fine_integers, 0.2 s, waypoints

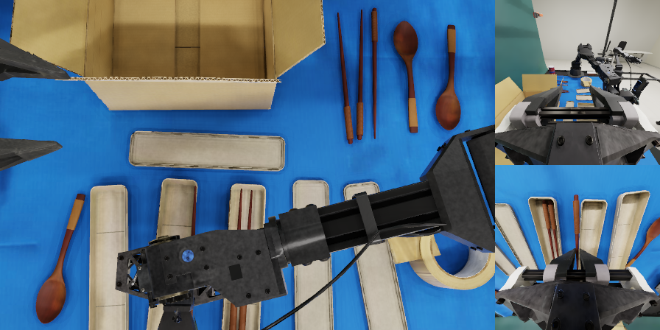R -148 75 56, -5 1 -100, 1 100 1, 4. L -3 180 298, -1 -100 -1, -100 1 3, 61. Camera -135 12 681, 21 -2 -98, 1 -100 2
-14787,7456,5567,-145,-30911,-155,423,-304,17961,29844,12285,-11982,11700,6060

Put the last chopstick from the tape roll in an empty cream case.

-14557,8978,6265,-502,-30780,-636,0,-313,17940,29852,12293,-11966,11683,6060
